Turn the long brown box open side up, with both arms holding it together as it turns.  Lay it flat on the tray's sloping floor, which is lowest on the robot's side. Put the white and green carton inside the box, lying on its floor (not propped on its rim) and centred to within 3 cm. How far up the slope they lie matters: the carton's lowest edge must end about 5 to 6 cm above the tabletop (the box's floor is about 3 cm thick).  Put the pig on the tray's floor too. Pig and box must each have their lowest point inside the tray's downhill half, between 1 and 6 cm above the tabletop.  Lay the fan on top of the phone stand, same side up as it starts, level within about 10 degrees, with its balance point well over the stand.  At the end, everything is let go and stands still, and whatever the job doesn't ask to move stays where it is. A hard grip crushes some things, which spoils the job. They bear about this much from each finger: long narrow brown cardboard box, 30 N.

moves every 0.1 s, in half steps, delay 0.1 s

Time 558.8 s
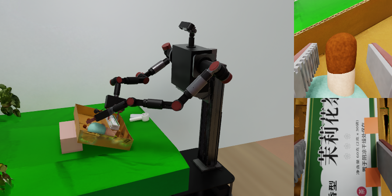C520 R441700678488580442412465469055e498651772 L409680630411546503515524596042e547649621

R494514498e509502493
R496512499e510502491
R501506498
hold
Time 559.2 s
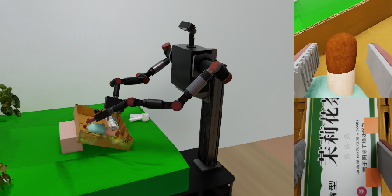C520 R440701677488580441412465469055e498651771 L409680630411546503515524596042e547649621

hold
hold
hold
R500498500499502502516
R500498500499502502516
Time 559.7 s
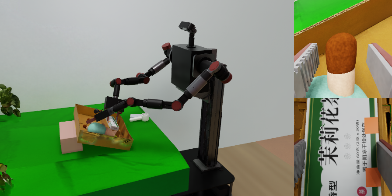C520 R440702677488580441412464470056e498651771 L409680630411546503515524596042e547649621

R500500500500500500512
hold
R506478502 L515484499
R516458504 L532470499
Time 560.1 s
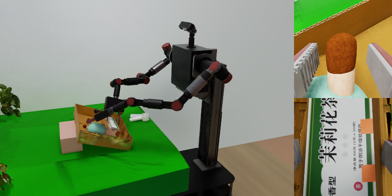C520 R441700677488580441412464470070e499652771 L410677630411545503515523596042e548650620

R534444523506490502500 L553458496
R552434540511482504500 L568450493
R568466571525460507500e499506510 L587456476
R584500596535440508500e495506515 L599466461
